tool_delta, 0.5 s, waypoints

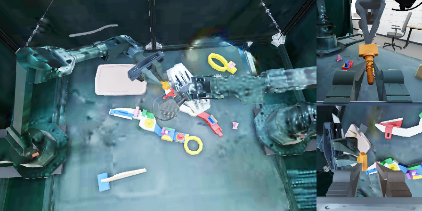R 46 594 297, -44 81 38, 53 57 -63, 28. L 7 624 338, 64 7 -76, -76 -8 -65, 14. Camera 795, -1 93 37, 100 1 0

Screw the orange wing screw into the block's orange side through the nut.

R501501502500500500501 L505503509497501502486
